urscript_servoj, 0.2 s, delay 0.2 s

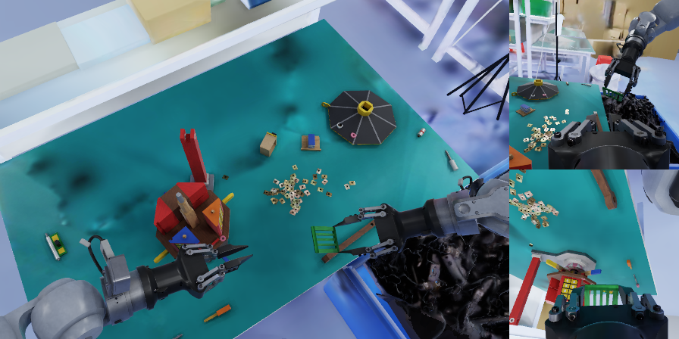R joints -98 -20 33 109 -124 -25 40, 346 -185 195, 5 81 -58, -99 -4 -14, 51. L joints 2 -9 61 -130 -67 -1 16, 327 10 249, 27 -91 -30, -93 -33 16, 19. Camera 167 11 906, 45 -5 -89, -12 -99 0
servoj([-1.7088, -0.3494, 0.5794, 1.9073, -2.1631, -0.4325, 0.7051]) # right
rq_move(110) # right
servoj([0.0314, -0.1568, 1.0687, -2.2763, -1.1780, -0.0126, 0.2745]) # left
rq_move(201) # left

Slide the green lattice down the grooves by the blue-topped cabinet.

rq_move(224) # right
servoj([-0.0095, -0.2618, 1.0486, -2.2407, -0.9312, -0.0440, 0.2968]) # left
rq_move(204) # left
